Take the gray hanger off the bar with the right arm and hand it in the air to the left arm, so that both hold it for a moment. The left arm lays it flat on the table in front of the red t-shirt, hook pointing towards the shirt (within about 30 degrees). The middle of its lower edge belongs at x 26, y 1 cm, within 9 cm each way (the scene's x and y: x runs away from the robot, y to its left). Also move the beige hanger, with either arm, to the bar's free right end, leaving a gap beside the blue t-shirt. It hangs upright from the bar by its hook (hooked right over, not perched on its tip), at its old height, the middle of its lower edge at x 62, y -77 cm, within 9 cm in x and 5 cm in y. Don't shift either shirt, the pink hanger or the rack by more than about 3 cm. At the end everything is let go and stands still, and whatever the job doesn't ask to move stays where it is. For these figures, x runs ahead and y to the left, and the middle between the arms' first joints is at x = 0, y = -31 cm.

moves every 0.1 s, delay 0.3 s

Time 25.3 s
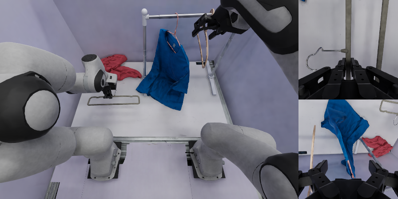C560 R557591385470589534405474483083e573555245 L430686361500600499504499400010e432547274

R526505508503511491500 L480536499
R528506508504512490500 L481536500
R521507505502509493500 L485528500
R520507504502509494500 L489525500
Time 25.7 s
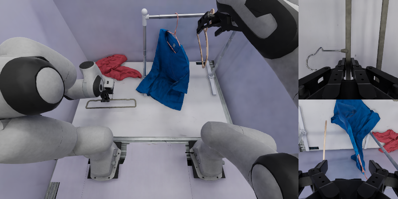C560 R564589388481589541402483492083e570556244 L423695360500600499504499400010e430547284

R521507504502508494500 L492521502
R521506505503508494500 L493519504
R520507504502508494500 L493517504
R516508502501506496500 L493514505
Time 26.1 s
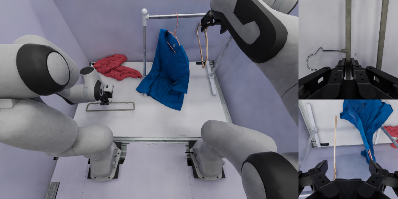C560 R569588391492588546400491500083e566556245 L420703359500600498504498400010e428549294

R513508501501505497500 L494512505
R512508500500504497500 L494511506
R511508500500504497500 L495511506
R511508500500504498500 L495512505
